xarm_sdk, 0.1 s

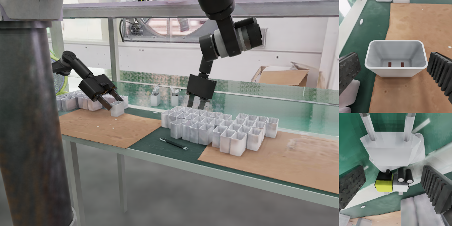R 589 -241 18, -21 16 -97, -58 -81 -1, 71. L 431 50 49, 4 -77 -64, -100 -4 -1, 79. Camera -427 -634 366, 85 43 -32, 45 -89 0
right.set_servo_cartesian([589.2, -241.0, 18.4, -179.6, 15.0, -35.5])
right.set_gripper_position(755)
left.set_servo_cartesian([431.1, 50.5, 49.0, -179.2, -50.2, -88.2])
left.set_gripper_position(843)

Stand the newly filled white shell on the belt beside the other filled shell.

right.set_servo_cartesian([589.6, -240.7, 18.3, -179.5, 14.9, -35.4])
right.set_gripper_position(736)
left.set_servo_cartesian([431.0, 50.6, 40.8, -179.4, -50.0, -88.2])
left.set_gripper_position(850)
